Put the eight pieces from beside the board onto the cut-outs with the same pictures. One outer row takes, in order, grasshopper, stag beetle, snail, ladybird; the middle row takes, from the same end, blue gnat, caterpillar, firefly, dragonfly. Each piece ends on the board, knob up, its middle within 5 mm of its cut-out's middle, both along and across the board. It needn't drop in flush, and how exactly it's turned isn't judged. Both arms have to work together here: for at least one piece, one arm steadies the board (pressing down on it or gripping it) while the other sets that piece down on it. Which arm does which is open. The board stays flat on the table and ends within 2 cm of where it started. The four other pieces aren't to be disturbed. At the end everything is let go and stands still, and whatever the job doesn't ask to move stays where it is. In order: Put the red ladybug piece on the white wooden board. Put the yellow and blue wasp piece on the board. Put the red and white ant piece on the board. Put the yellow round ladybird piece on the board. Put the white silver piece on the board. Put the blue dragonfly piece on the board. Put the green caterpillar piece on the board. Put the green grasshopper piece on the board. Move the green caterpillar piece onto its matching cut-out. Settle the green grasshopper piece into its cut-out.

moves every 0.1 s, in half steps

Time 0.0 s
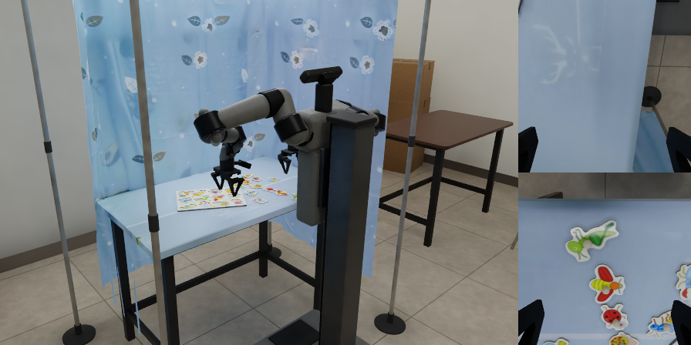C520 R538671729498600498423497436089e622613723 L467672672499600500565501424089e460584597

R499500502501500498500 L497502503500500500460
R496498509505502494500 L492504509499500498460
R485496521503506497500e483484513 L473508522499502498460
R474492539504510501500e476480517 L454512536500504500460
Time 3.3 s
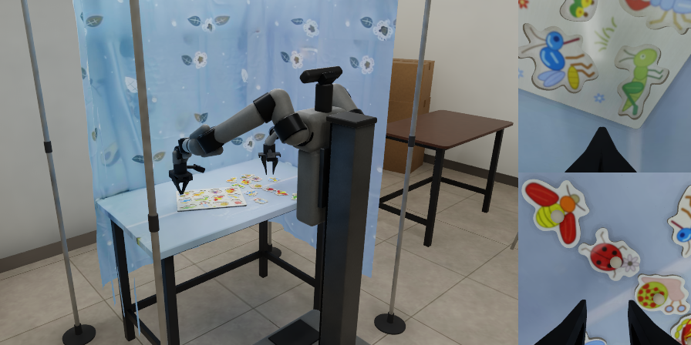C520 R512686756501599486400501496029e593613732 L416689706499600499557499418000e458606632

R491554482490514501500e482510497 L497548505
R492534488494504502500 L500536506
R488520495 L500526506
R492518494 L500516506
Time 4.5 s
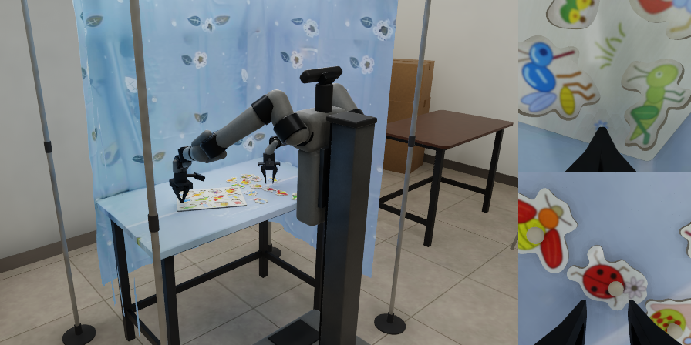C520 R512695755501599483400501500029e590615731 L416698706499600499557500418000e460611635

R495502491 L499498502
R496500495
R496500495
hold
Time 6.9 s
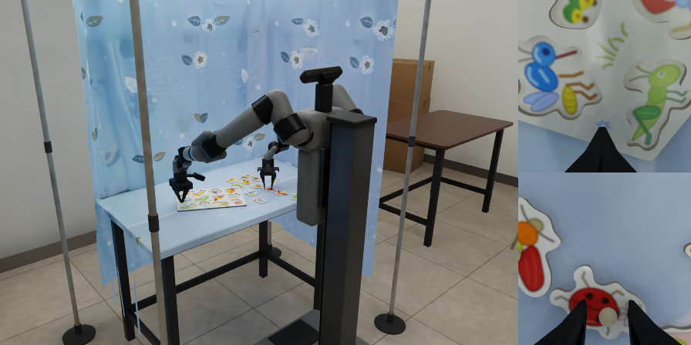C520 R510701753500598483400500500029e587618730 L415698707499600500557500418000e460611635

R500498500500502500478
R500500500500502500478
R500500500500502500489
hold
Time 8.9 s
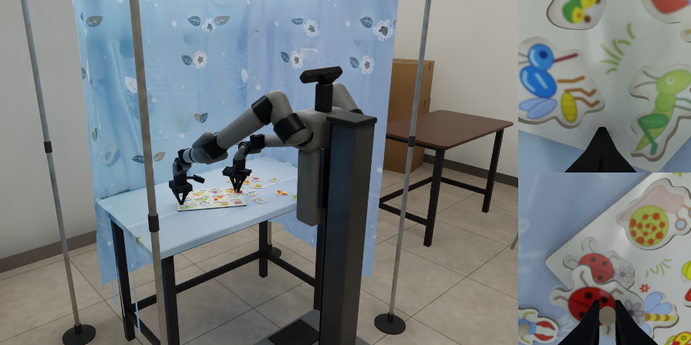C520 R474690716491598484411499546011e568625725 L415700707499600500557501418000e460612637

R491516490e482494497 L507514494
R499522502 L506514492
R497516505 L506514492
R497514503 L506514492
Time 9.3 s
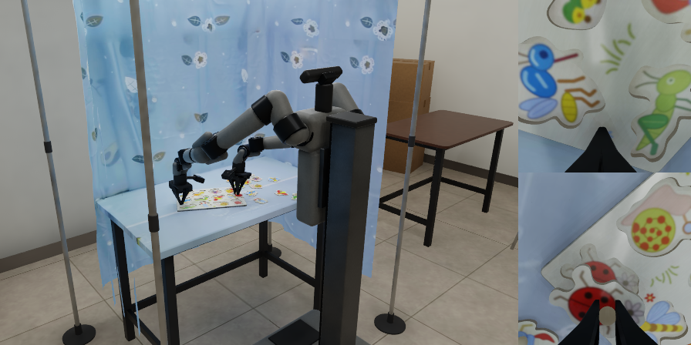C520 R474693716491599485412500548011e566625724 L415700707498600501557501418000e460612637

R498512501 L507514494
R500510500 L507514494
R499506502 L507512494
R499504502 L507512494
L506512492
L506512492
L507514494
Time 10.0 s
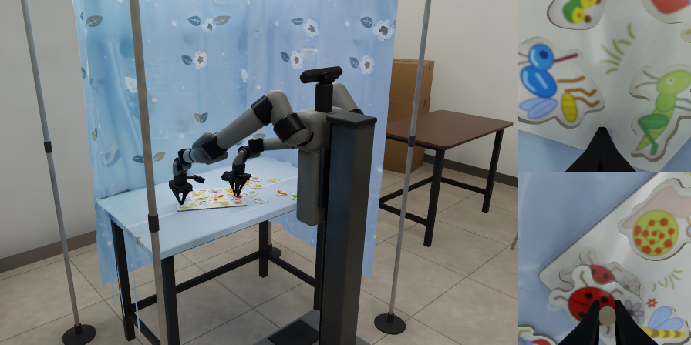C520 R474694716492598485412500548011e566625724 L415700707498600501557502418000e460612636

L507514494
L507512494
L507510496
L507510496
L507512496
L507512494
L507510496
L507510496
L507512496
R497500497500504500500 L507512494
R496500493500506500500 L507510496
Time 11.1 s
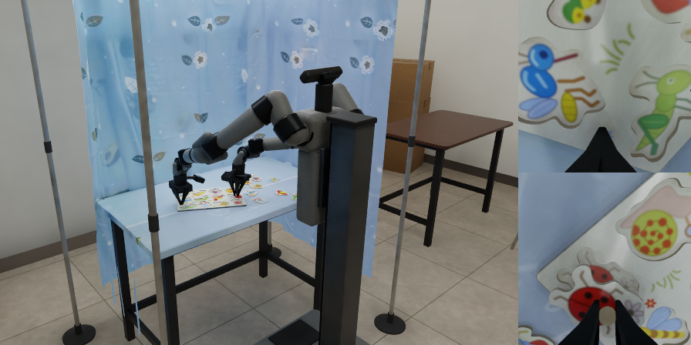C520 R474694716491598485412499548011e566626724 L415700707498600501557502418000e460612636

R498504492500506500500 L507510496
R500510494 L507510494
R500520494 L507512494
R501524498 L507512494
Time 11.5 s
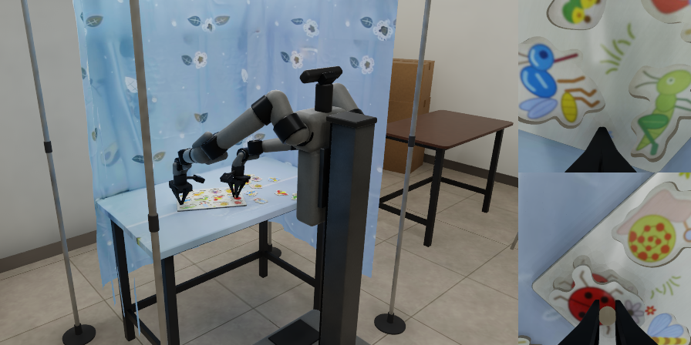C520 R473697716491598486414499550011e565627723 L415700707498600501557502418000e460612636

R503524497 L507510496
R503520497 L507510496
R503514495 L507510496
R503510497 L507510496
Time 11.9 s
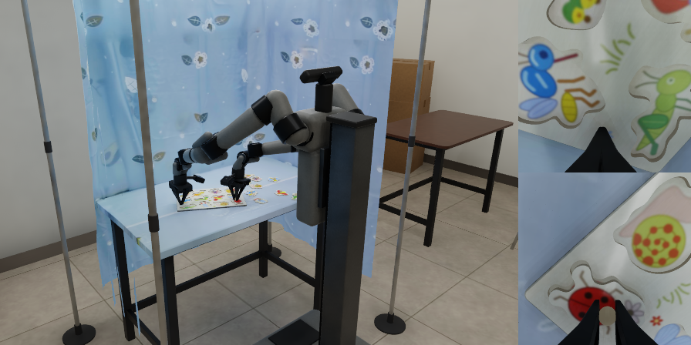C520 R473699716490598486414499550011e565628722 L415700707498600501557502418000e460612636

R505508496499500498518 L507510496
R505506496499500498518 L507510496
R505506496499502498513 L507510496
R503504497 L507510496
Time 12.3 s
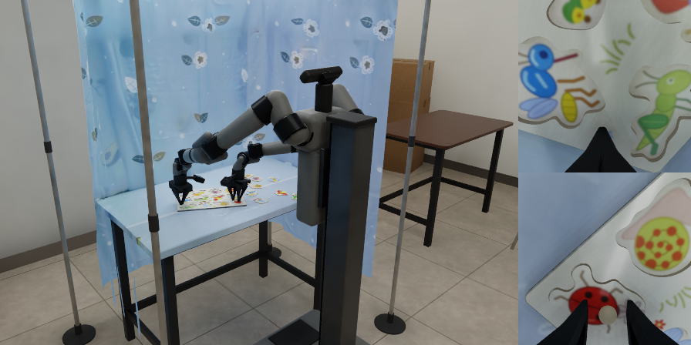C520 R474700715491598485414499550027e565628722 L415700707498600501557502418000e460612636

L507510496
L507510496
L507510496
R502492499 L507510496
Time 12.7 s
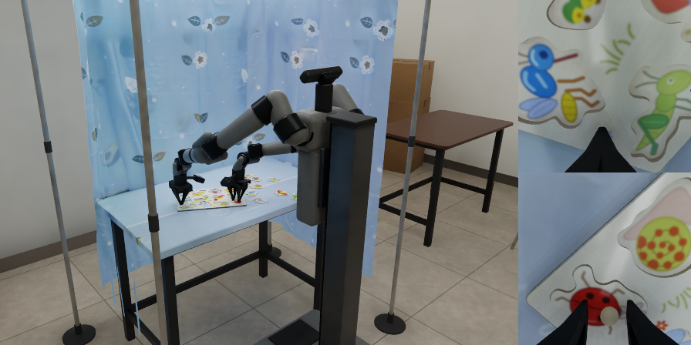C520 R474700715491599485414500551027e565628722 L415700707498600501557502418000e460612636

R502484499 L507510496
R502468501 L507510496
R503456503 L507510496
R514456527500504500500 L507512496
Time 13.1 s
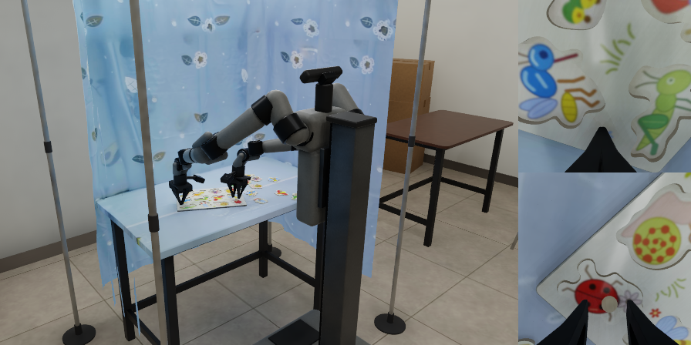C520 R474695715491599486414499551027e566626723 L415700707498600501557502418000e460612636

R527464544500508500500 L507510496
R553476583499518498500 L507510496
R571480609499524498500 L507510496
R589488637499528498500 L507510496
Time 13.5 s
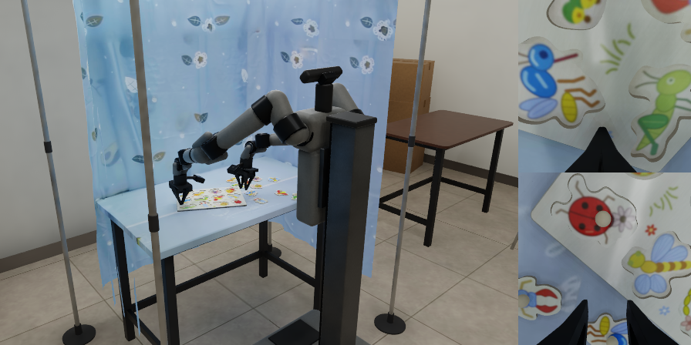C520 R484691732489599487421499561027e576623727 L415700707498600501557502418000e460612636

R598494645500530500500 L507510496
R603500647500532500500 L507510496
R604502645498530499500 L507510496
R599504642498530499500 L507510496
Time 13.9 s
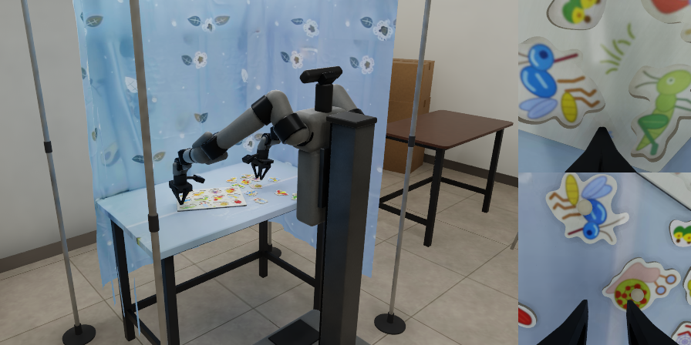C520 R502690761486598489435499576027e588619730 L415700707498600501557502418000e460612636

R601504642499530498500 L507510496
R582504612500524500500 L507510496
R563502590498520501500 L507510496
R536502552498512501500 L507510496
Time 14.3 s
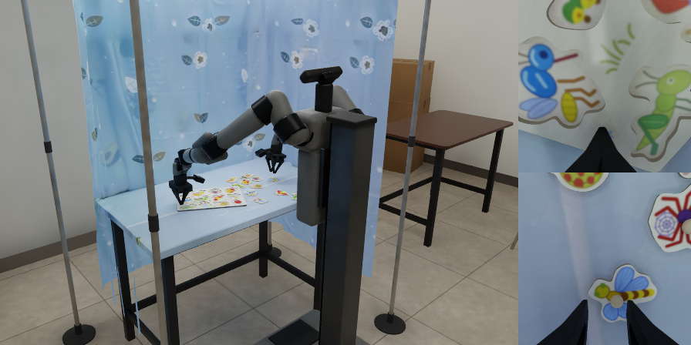C520 R518691783486599492449499586027e592617731 L415700707498600501557502418000e460612636

R521502529498506501500e501510498 L509510495
R500506508e499514496 L507510496
R499516502 L507512494
R497516497 L507512494
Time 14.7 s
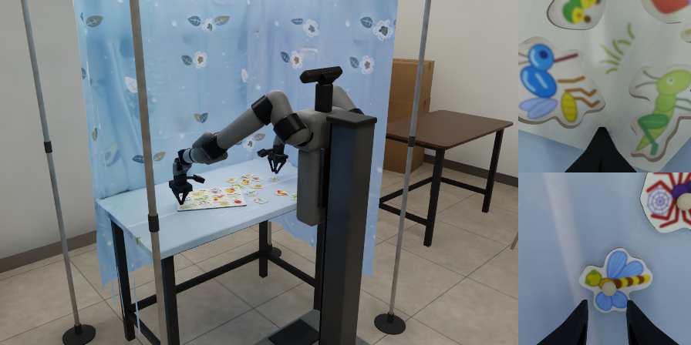C520 R519693785486599491450500587027e592619731 L415700707498600501557502418000e460612636

R499516498 L507510496
R499508502 L507510496
R499504502 L507510496
L507510496
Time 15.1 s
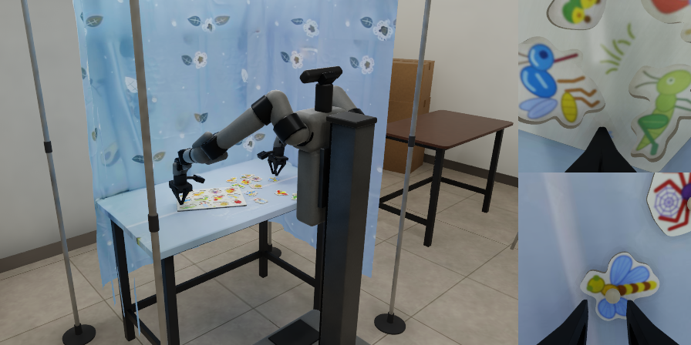C520 R519695785486599491450501586027e591620730 L415700707498600501557502418000e460612636

L507510496
L507510496
L507510496
L507510496
L507510496
L507510496
L507510496
L507510496
L507510496
L507510496
L507510496
L507510496
R498512501 L507510496
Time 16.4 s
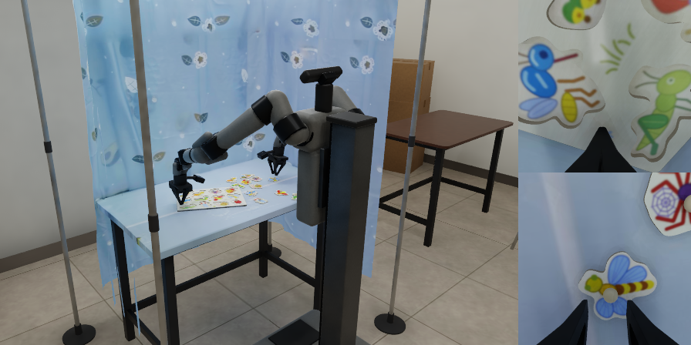C520 R519695785485599491450500586027e591620730 L415700707498600501557502418000e460612636

R498526501 L507510496
R499532498 L507510496
R499530496500502500500 L507510496
R498518501 L507510496
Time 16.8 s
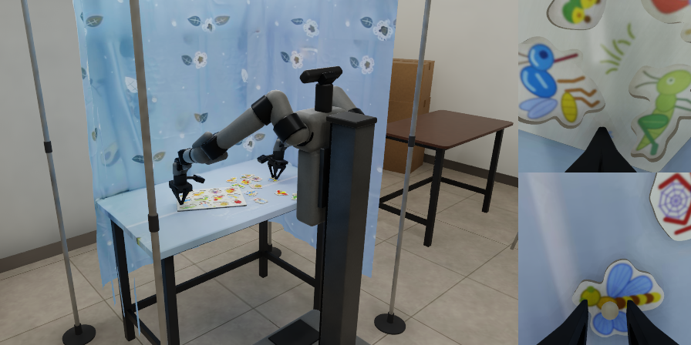C520 R519700785485599492450500587027e589622730 L415700707498600501557502418000e460612636

R498510501 L507510496
R500504500500500500480 L507510496
R500502500498500501480 L507510496
R500500500498500501489 L507510496
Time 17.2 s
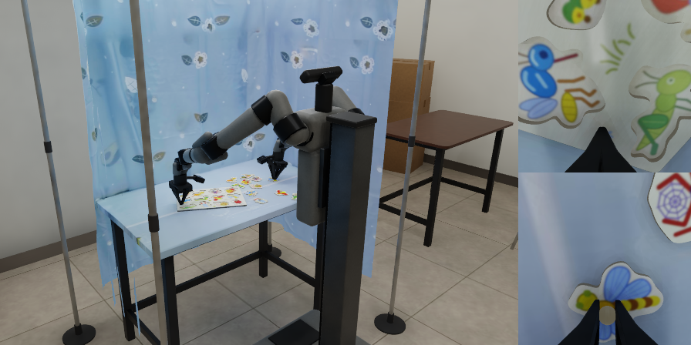C520 R519701786485599492450500587011e589623729 L415700707498600501557502418000e460612636

L507510496
L507510496
L507510496
R499492498500500500504 L507510496
R499482498 L507510496
R498466499 L507510496
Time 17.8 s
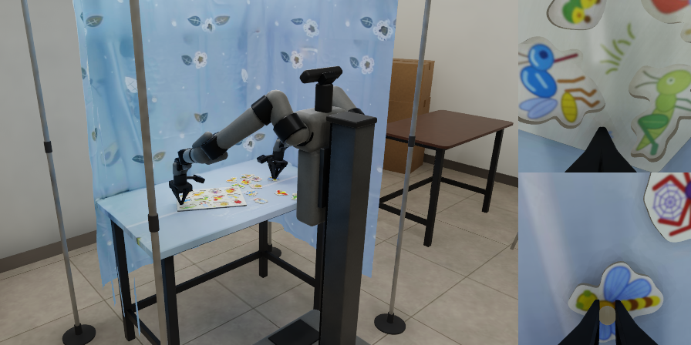C520 R519700785485598492451499587011e589623730 L415700707498600501557502418000e460612636

R499456496 L507510496
R485454484500496500500 L507510496
R473458470500494500500 L507510496
R447472438500490500500 L507510496
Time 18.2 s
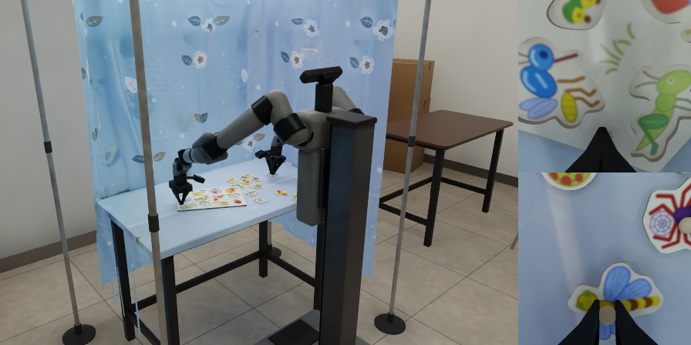C520 R515693781485599492449499586011e590620730 L415700707498600501557502418000e460612636

R431480418500486500500 L507510496
R412486398500482500500 L507510496
R400488389500480500500 L507510496
R390488384501478502500 L507510496
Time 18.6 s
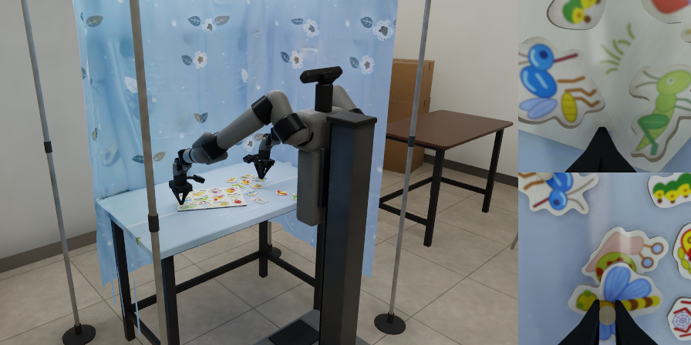C520 R499692762487599490439501579011e584622729 L415700707498600501557502418000e460612636

R389488382501478502500 L507510496
R393488387501480502500 L507510496
R395488389499480502500 L507510496
R416490410501484502500 L507510496
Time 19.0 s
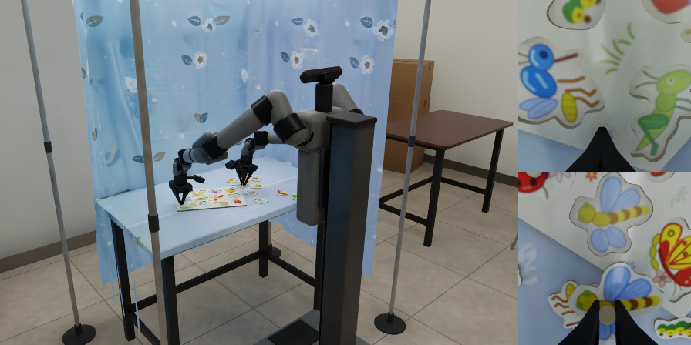C520 R479691739488598488429500570011e571624726 L415700707498600501557502418000e460612636

R433494428500488500500 L507510496
R459498458500492500500 L507510496
R477502478 L509510495
R491510492 L507510496
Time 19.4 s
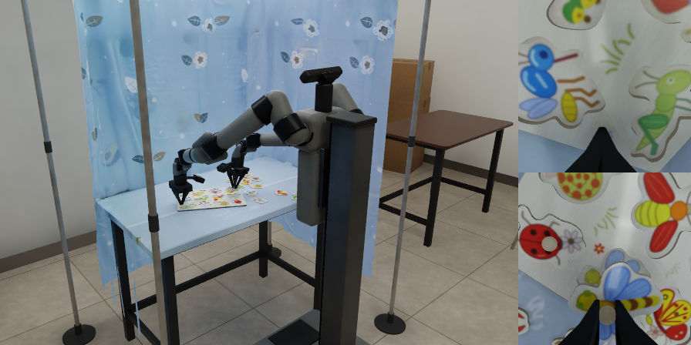C520 R472691731488598487425500567011e564626724 L415700707498600501557502418000e460612636

R499520498 L507512494
R500518500 L507512494
R499518496 L507510496
R499512498 L507510496
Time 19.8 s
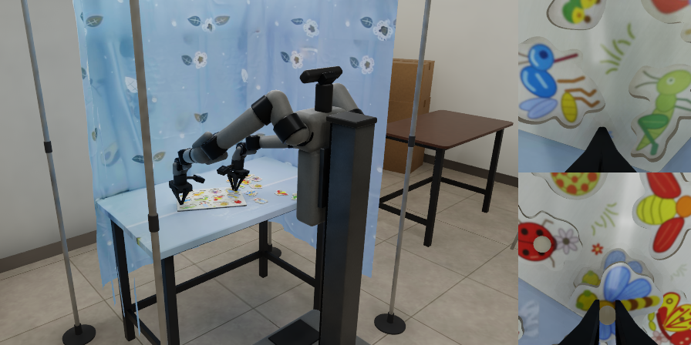C520 R472694731488598487426500567011e563626723 L415700707498600501557502418000e460612636

R499508498 L507510496
L507510496
L507510496
L507510496
L507510496
L507510496
L507510496
L507510496
L507510496
L507510496
L507510496
L507510496
L507510496
L507510496
R499504498 L507510496
R499508498 L507510496
R499514498 L507510496
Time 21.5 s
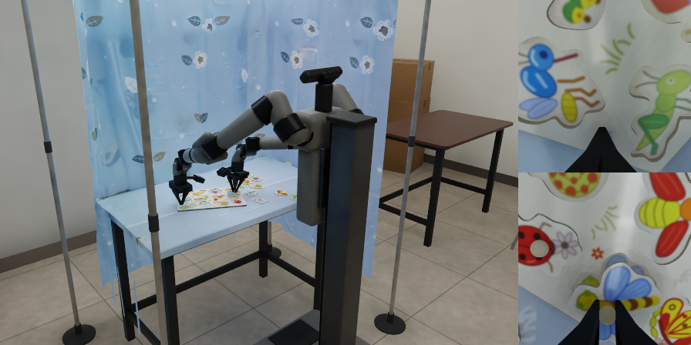C520 R472696731488598487425500567011e563627723 L415700707498600501557502418000e460612636

R499520498 L507510496
R499518498 L507510496
R499514498 L507510496
R500508500 L507510496
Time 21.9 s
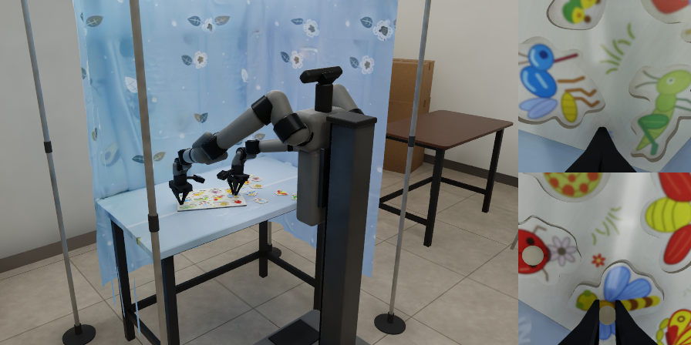C520 R472699731488599487425500567011e563629722 L415700707498600501557502418000e460612636

R502506499 L507510496
R502504499500500500518 L507510496
R502504499500500500518 L507510496
R502502501500500500514 L507510496
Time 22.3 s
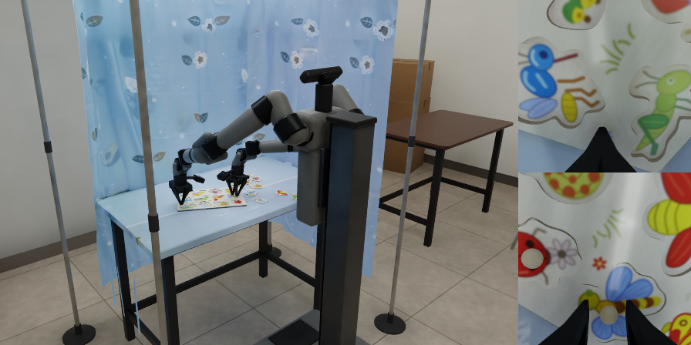C520 R472700730488598487425500566026e563629722 L415700707498600501557502418000e460612636

L507510496
L507510496
L507510496
L509510495
R501492502 L507510496
R500484500 L507512494
R502470501 L507512494
